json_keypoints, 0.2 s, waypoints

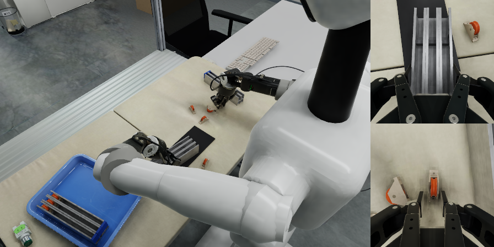R 424 -353 17, 19 -8 -98, -36 -93 0, 29. L 390 22 43, -10 -53 -84, -98 18 0, 64. Camera -22 428 881, 43 -50 -75, -76 -65 0
{"right": {"points": [400.8, -343.2, 134.1, 432.7, -330.0, 16.6, 414.9, -375.5, 16.8]}, "left": {"points": [401.3, 86.4, 143.8, 348.1, 29.8, 43.2, 431.0, 15.0, 42.8]}}

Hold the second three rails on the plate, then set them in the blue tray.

{"right": {"points": [400.8, -343.2, 134.0, 432.5, -330.3, 16.5, 415.0, -375.2, 16.8]}, "left": {"points": [401.1, 86.2, 144.0, 368.3, 26.1, 43.1, 410.9, 18.5, 43.0]}}
